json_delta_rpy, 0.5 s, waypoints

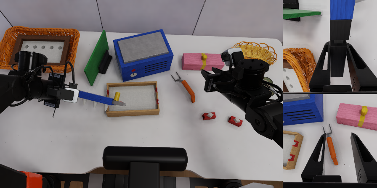R 365 -202 177, 78 30 -55, 27 -95 -13, 35. L 316 258 80, 36 -32 -87, -89 16 -43, 22. Camera 18 8 744, 41 0 -91, 4 -100 2

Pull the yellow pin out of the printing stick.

{"right": {"position": {"x": -133.8, "y": 38.4, "z": 85.0}, "rotation": {"roll": 8.5, "pitch": -8.4, "yaw": 14.4}, "grip": 0.39}, "left": {"position": {"x": 6.7, "y": -138.2, "z": 44.8}, "rotation": {"roll": -15.7, "pitch": -24.3, "yaw": -4.2}, "grip": 0.00}}
